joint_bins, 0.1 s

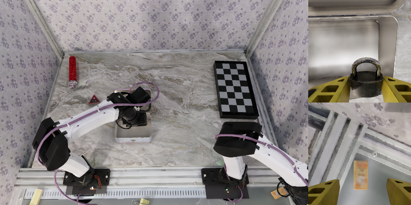R joints -119 65 44 -52 -18 -49, -65 -530 100, 14 -40 -91, -92 -39 4, 50. L joints -49 86 66 -55 0 -48, 212 74 114, 16 -18 -97, 0 -98 18, 31. Camera -175 0 952, 51 1 -86, 0 -100 -1

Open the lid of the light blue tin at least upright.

127 129 129 127 129 127 139 128 128 128 128 128 128 69
